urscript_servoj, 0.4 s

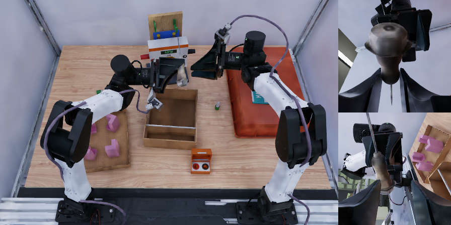R joints 10 105 82 10 -71 59, 394 -63 287, 14 99 -8, 30 -12 -95, 46. L joints -23 107 68 54 70 99, 393 -13 308, -5 -99 9, 38 -10 -92, 24. Camera -164 10 947, 51 2 -86, 1 -100 -1
servoj([0.1789, 1.8324, 1.4252, 0.1701, -1.2445, 1.0246]) # right
rq_move(121) # right
servoj([-0.3954, 1.8665, 1.1907, 0.9338, 1.2250, 1.7313]) # left
rq_move(183) # left

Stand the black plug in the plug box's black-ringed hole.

servoj([0.1290, 1.9540, 1.4015, 0.5052, -1.1487, 1.2985]) # right
rq_move(119) # right
rq_move(255) # left
